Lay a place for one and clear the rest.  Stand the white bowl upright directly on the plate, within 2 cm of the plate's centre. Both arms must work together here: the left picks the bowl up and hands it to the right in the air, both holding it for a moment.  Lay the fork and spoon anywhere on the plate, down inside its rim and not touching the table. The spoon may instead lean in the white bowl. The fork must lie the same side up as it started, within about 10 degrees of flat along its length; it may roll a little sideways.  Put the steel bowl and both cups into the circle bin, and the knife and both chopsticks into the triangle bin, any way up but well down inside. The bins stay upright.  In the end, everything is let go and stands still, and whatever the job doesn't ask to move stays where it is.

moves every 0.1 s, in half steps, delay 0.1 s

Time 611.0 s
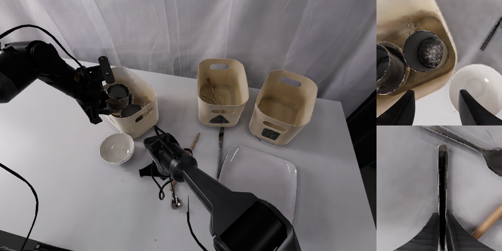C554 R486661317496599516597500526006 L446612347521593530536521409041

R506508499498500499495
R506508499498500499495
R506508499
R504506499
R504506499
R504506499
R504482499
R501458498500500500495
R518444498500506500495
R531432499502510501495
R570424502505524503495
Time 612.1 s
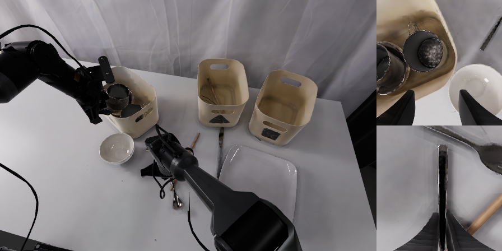C554 R489659316498599513597499524006 L446612347521593530536521409041

R605424502505534503495
R632434502505542503495
R642442501507546503495
R640450502509546504495
R639454504511546504495
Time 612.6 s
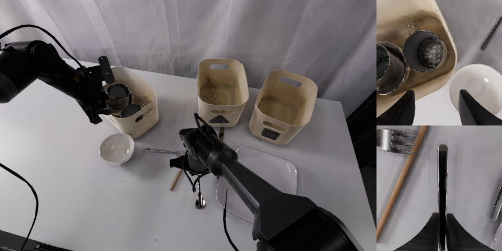C554 R517651315503599511600498495006 L446612347521593530536521409041

R631464506511544504495
R627474507511542504495
R601494509509534502495
R577508511509528502495
R542516511511516502495
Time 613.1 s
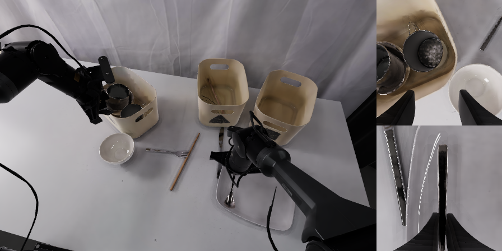C554 R543652314507599511594497466006 L446612347521593530536521409041

R517522512509508502495
R501520512509502502495
R496516511509500502495
R495502512509500502495
R495490514508500500495
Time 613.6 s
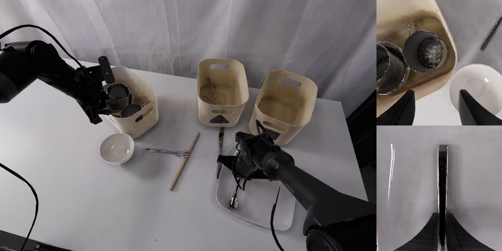C554 R545659314506599512593499463006 L446612347521593530536521409041

R494488510
R494488508
R494486508
R494486508
R494488508
R494488508
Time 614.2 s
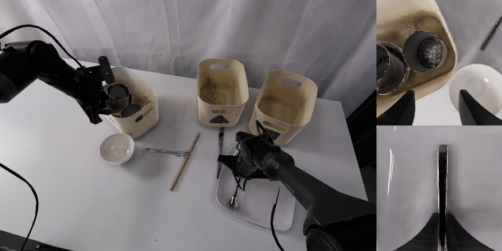C554 R546659315507599513592499462006 L446612347521593530536521409041

R495490505
R497490503
R499492502
R499494502
hold
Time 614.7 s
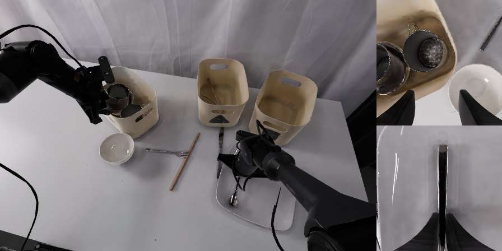C554 R545658315507599515592499462006 L446612347521593530536521409041

hold
hold
R500498500500500500518
R500498498500500500518
R499476496500500500512
R499456494
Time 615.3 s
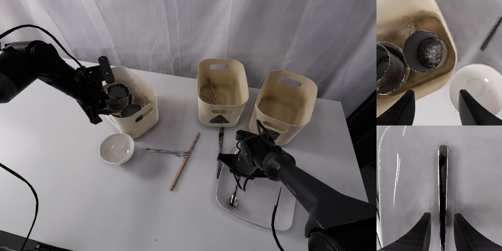C554 R545657316506599516592500462023 L446612347521593530536521409041

R488440495500490500500
R477432497500482500500
R448446508505458503500
R428462517507440504500
R411482525508426506500
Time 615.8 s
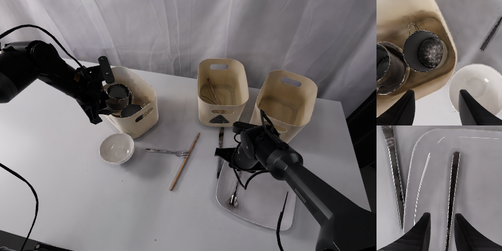C554 R539646317503598520598501480023 L446612347521593530536521409041

R403492533510420506500
R401502540512416505500
R401508540514416505500
R401510540514416507500
R399510541514416507500
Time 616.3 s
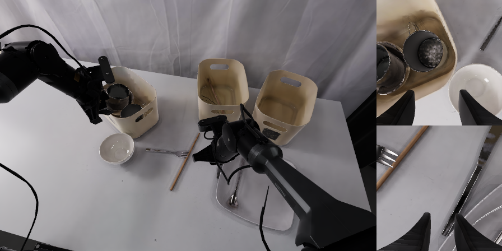C554 R519644323486596524592504538023 L446612347521593530536521409041

R398510539514416507500
R398512537516418506500
R399512532514418507500
R400514528512416505500
R407514524512420505500
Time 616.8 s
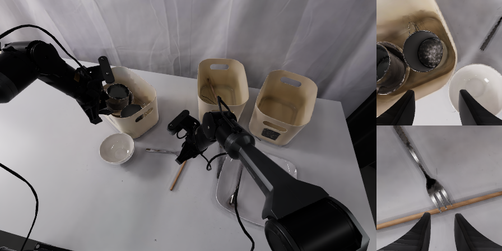C554 R499646332468592522556500583023 L446612347521593530536521409041

R414514518512424505500
R429512513510438506500
R440512508507448504500
R463510501501468504500
R481506496499484502500
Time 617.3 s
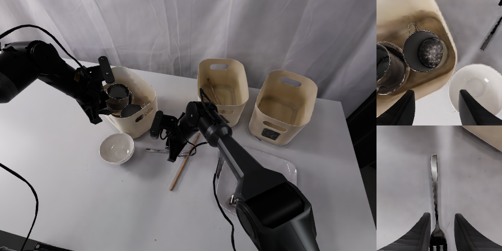C554 R486648336458590514518493598023 L446612347521593530536521409041

R492506494497494503500
R495504495
R495504495
R495504495
R497504495
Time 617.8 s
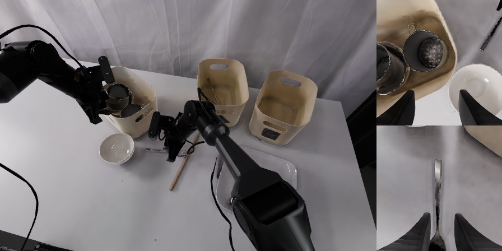C554 R485648336457589512516494599023 L446612347521593530536521409041

R500504498
R500502498
hold
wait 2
R500524500493500496500
R500550500486500491500
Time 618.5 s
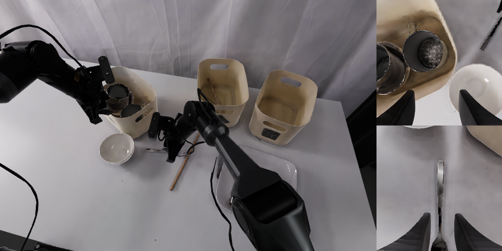C554 R484649336456589511515495599023 L446612347521593530536521409041

R498562500487500491500
R498566499492500494500
R494552499
R491540504
R493524504
